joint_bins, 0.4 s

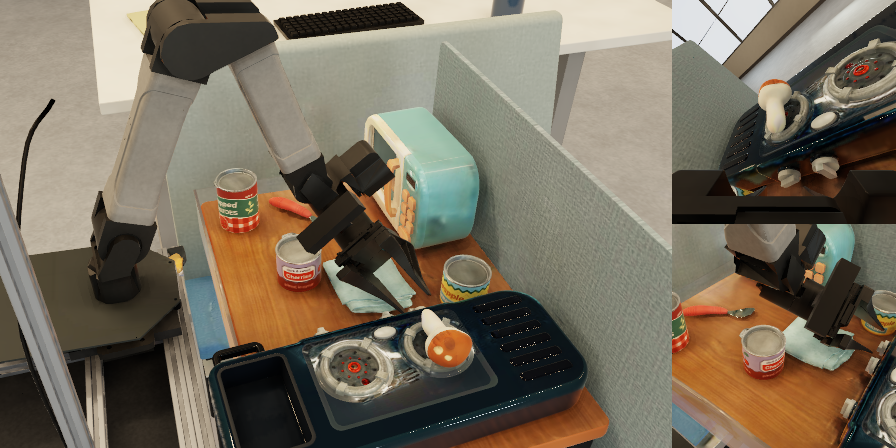R joints 4 114 44 15 67 97, 380 -117 37, 27 -91 -32, -76 0 -65, 40. Camera 52 -715 692, 26 74 -62, 95 -33 1

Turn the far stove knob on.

125 133 128 137 125 126 136
